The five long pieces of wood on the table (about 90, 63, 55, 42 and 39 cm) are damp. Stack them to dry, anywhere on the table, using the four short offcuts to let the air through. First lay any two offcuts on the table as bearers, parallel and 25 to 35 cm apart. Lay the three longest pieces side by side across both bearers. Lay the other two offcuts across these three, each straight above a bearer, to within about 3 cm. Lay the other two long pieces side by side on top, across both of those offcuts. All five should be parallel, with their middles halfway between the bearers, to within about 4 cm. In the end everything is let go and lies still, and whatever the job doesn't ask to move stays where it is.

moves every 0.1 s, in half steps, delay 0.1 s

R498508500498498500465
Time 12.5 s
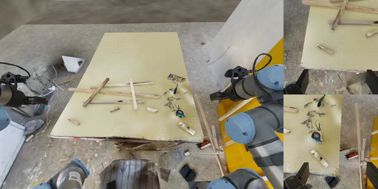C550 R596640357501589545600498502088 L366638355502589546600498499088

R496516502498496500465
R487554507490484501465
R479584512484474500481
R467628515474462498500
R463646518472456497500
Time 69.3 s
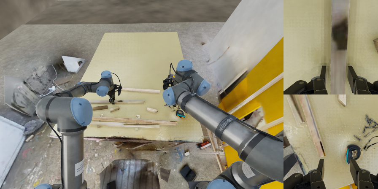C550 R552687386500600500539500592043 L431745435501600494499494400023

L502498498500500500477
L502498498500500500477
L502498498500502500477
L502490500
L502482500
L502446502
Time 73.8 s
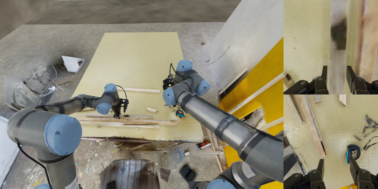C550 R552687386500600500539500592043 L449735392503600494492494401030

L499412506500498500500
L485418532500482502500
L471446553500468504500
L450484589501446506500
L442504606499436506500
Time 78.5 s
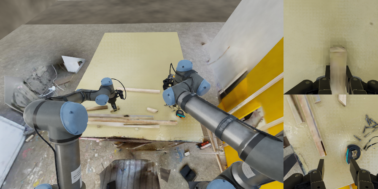C550 R552687386500600500539500592043 L436742415501600494541494409023

L500414500
L491396491500488502490
L482400480500476502490
L458432456502450504490
L440462437502432504490
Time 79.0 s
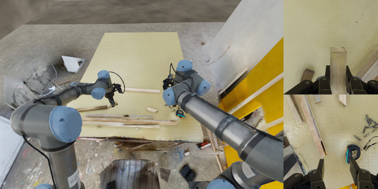C550 R552687386500600500539500592043 L433722411501600494553494416023

L424490419500412504490
L420494415500406504490
L420506415498406504490
L424512421499412506490
L442518441498434504490
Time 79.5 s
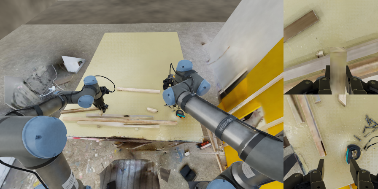C550 R552687386500600500539500592043 L416722393501600495596497471023

L460518458500454502490
L480514480500478500490
L491510489500490500490
L498504498
L498504498
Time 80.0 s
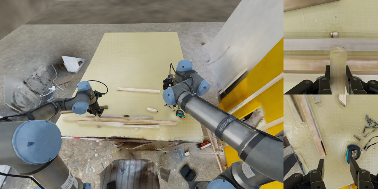C550 R552687386500600500539500592043 L411724387501600495600498491023

L498504498
L498504498
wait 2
L500506496
L499506494496500500490
L499518494
L500526498
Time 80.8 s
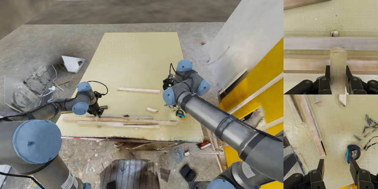C550 R552687386500600500539500592043 L411726386501600494600498492023

L500534500
L500534500
L502524498
L502514500
L500506500
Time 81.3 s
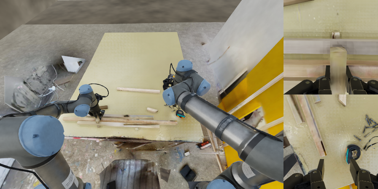C550 R552687386500600500539500592043 L411732386501600494600498492023

L500504500
hold
hold
hold
R494506505500500500511 L500502498500500500522
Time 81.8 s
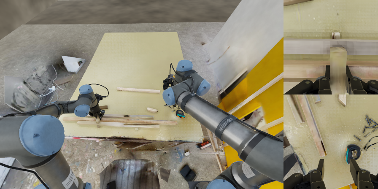C550 R552687386500600500539500592043 L411732387501600494600498492023

R487512507500500500511 L500502498500500500522
R456540528498500500510 L500494498500500500522
R430562547 L500484500500500500516
R398592570496500500500 L500448502
R383606577496500498500 L501418506
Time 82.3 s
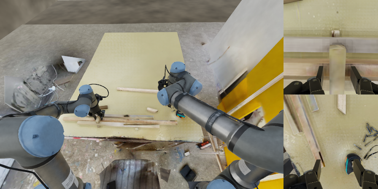C550 R541697393500600499539501592054 L411730386501600493600498492045

R377616582494500499500 L489408513502510500500
R381616578 L480420520502520500500
R409600561496500500500 L452452541504548498500
R430588545 L431476555504568498500
R466554521 L406498571504590496500
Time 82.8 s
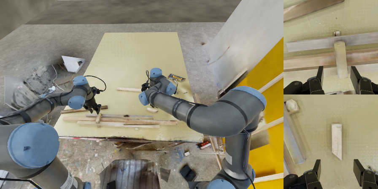C550 R518722409501600495539504592054 L404715392501600494594497466045

R483532510 L399502578504596496500
R498508500 L393512582501602494500
R498506500 L395520580499602494500
L403536576499596494500
L408546569499588494500
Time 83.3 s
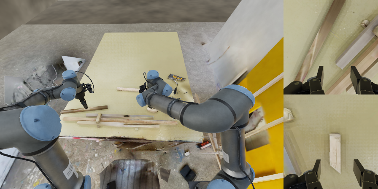C550 R516725410501600495539504592054 L380719409501600494543494410045

L433550553500564496500
L451544539500544498500
L480528518500520500500
L489514509500508500500
L498502504
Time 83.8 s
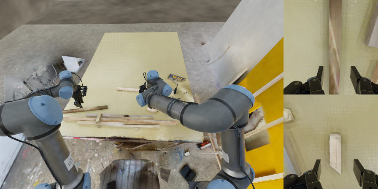C550 R515725410501600495539504592054 L370728416501600493511493401045

L498502504
L498498504
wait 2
R500506496
R499512494498498502500
R501540494
R502562498
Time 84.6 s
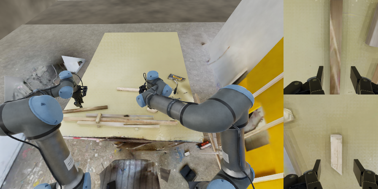C550 R515728410500600494538505592054 L370728417501600493511493401045

R504578500
R504576500
R504554498
R504532500
R504512500
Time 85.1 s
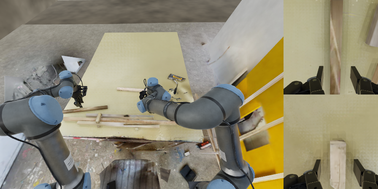C550 R515741409500600494538505592054 L370728417501600493511493401045

R504506500
R504502500
hold
hold
R504502500500500498460
R504502500500500498460
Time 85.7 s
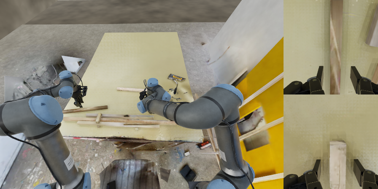C550 R515742409500600494538505592053 L370728417501600493511493401045

R502502500500500500460
R500500500500500500464
R500500500500500500477
R502502500500500500477
R500502500500500500477
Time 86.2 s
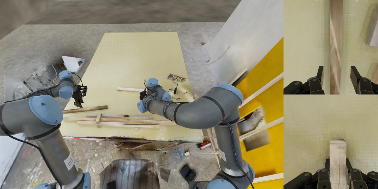C550 R516742409500600494538505592024 L370728417501600493511493401045

hold
R500492498
R500484498
R500448500
R498414502
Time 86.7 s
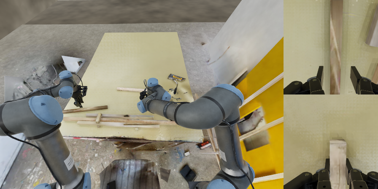C550 R516740409501600494538506592024 L370728417501600493511493401045

R489392495502510500490
R483394488502518500490
R463420467504544500490
R447446453504562500490
R431474432504582498490
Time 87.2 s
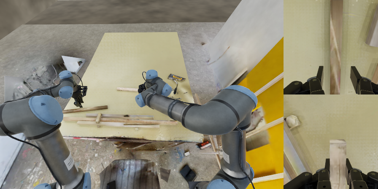C550 R510721404500600495559504581024 L370728417501600493511493401045

R425482427504588498490
R422490423504592496490
R423494425504594496490
R427502429502588496490
R431508432502582498490
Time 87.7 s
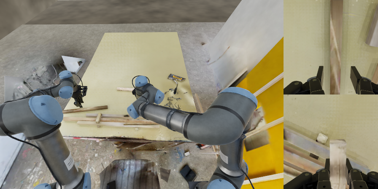C550 R493719388501600497598500522024 L370728417501600493511493401045

R449512451502560498490
R465512465502542498490
R485508485500518498490
R493508491500508500490
hold
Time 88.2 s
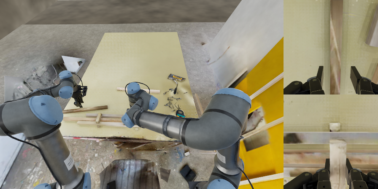C550 R486721380502600497600498492024 L370728417501600493511493401045

hold
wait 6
R500502498
R500504498
R500514498
R500522500
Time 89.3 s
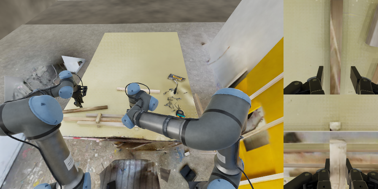C550 R486722380501600498600499491024 L370728417501600493511493401045

R500530500
R502532500
R502524498
R502516498
R500508500
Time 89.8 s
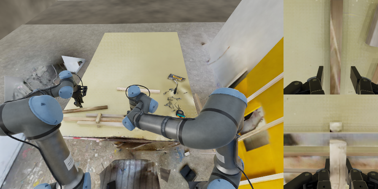C550 R486727380501600498600499491024 L370728417501600493511493401045

R500506500
R500504500
hold
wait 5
R500502500500500500522 L502506496502502500509
R500504500500500500522 L503512492502502500509
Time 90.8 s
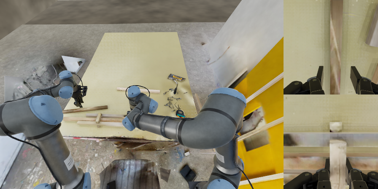C550 R486728380501600498600499491024 L370728417501600494511494401045

R500496500500500500522 L503538492500502500509
R500488500500500500515 L502560496
R502460500 L502578498
R500434502 L504580498
R500416502 L504558498
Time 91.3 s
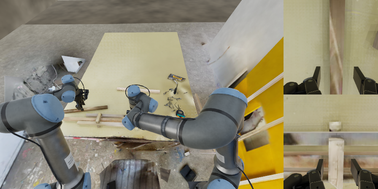C550 R486723380502600497600498491046 L370740416501600494510494401054

R500416502 L502536498
R500438500 L502514496
R500462500 L502508498
R500486500 L502506498
R500492502 L502504498
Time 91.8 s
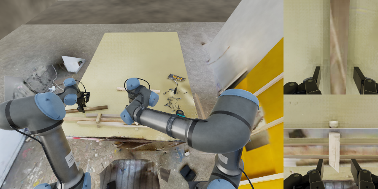C550 R486711380501600498600498491046 L371744416501600494510494401054

R500496500
R500496500
R500496500
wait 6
L500500500500500500460
L500500500500500500460
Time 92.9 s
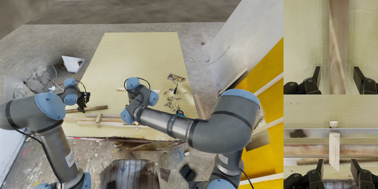C550 R486710380501600498600499491046 L371744416501600494510494401054

L500500500500500500460
L500500500500500500461
L500498498500500500475
L500496500502500500475
L500496500502500500475
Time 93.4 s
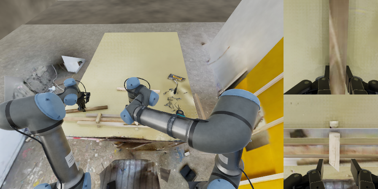C550 R486710380501600498600499491046 L371744416501600494510494401025

L500494500
L498496502
L498496502
L498496502
L498496502
L498496502
L498496502
L498496502
hold
R501502508500496500500 L500490500
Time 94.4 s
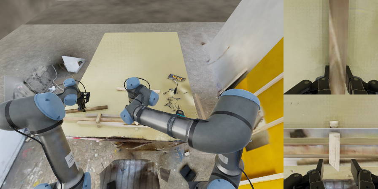C550 R486710380501600498600499491046 L371744416501600494510494401025

R500502516502492500500 L500482500
R501512556508474501500 L500446500
R500520588514460501500 L502420500
R503528632518440504500 L514396495
R500532651521432506500 L527398487
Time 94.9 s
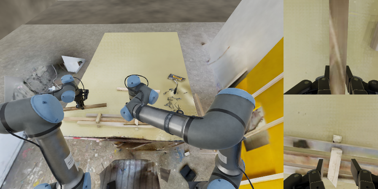C550 R486712394499600505599500515046 L371731415501600494510494401025

R502536667523424510500 L563418470500504500490
R500536665523424512500 L590444457500508500490
R502536665520422516500 L621468442500510498490
R501536663516422519500 L629476438500510498490
R501536663514424521500 L636480433500510498490
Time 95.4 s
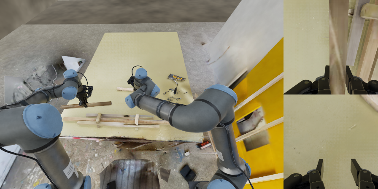C550 R485719432480597517572503569046 L392718406501600495505495400025

R499536663512424521500 L636482431498510500490
R499536657508426521500 L636486431498508500490
R500536651506428522500 L636490431500508500490
R501532614504446518500 L634496433500510498490
R502528582501460514500 L636500433500510498490
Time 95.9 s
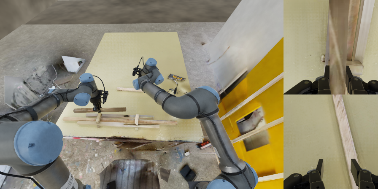C550 R485725467457590506523505597046 L422714391501600494497495400025

R502522538499480506500 L627506438500510498490
R504514518498490502500 L619510438500508500490
R504512500 L586512456500506500490
R502508500 L563512468
R502510500 L529512483
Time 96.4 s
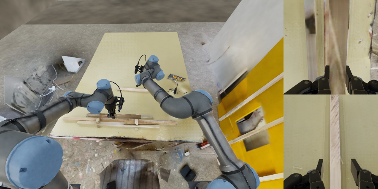C550 R485727471454589501513505599046 L446715380502600495492495400025

R502508500 L515510491
R502508500 L502508496
R502508500 L502506498
R502508500 L500504498
R502510498 L500504498
R502508498 L500504498
R502508498 L500504498
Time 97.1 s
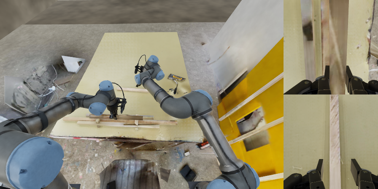C550 R485728471454589501513506599046 L448716379502600495492495400025

R502504500 L500504498
R502504500 L500504498
L500504498
R502504500
R502504500
R502504500
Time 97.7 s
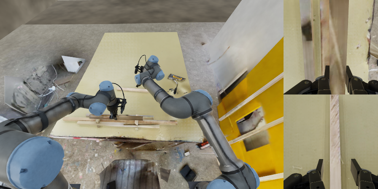C550 R485728471454589501514506599046 L448716378502600494491494401025

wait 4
L502502498500502500490
L502506496500504500490
L502518496
L502528498
L502534500
L500534500
L500524500
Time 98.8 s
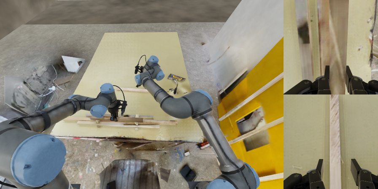C550 R485728471454589501514506599046 L448722378502600494490494401025

L500514500
L500504500
hold
hold
hold
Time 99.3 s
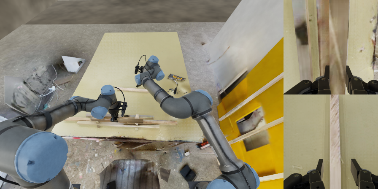C550 R485728471454589501514506599046 L448724378502600494490494401025

hold
R500506496500502500509 L500500500500500500514
R499512490500502500509 L500502500500500500510
R499534492502502500509 L500496500500500500511
R496546496 L500488500500500500505
R496564500 L500460500
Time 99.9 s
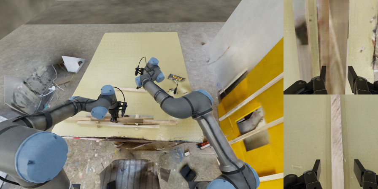C550 R485734470455589502515505599055 L448724377502600494490494401035

R496574498 L500432502
R496552500 L500416502
R496530500 L500416502
R496508500 L500438504
L500460504
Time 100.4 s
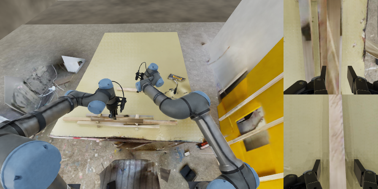C550 R485745470455589502515505599055 L448708378502600494490494401035

R496498500 L500484502
R496498500 L500490502
L500496502
L500496502
hold
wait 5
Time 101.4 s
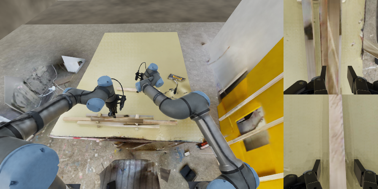C550 R485745470455589502515505599055 L448706378502600494490494401035

hold
R500496500500500500460
R500494500500500500460
R500496500500500500460
R500496500500500500463
R500496500500500500476
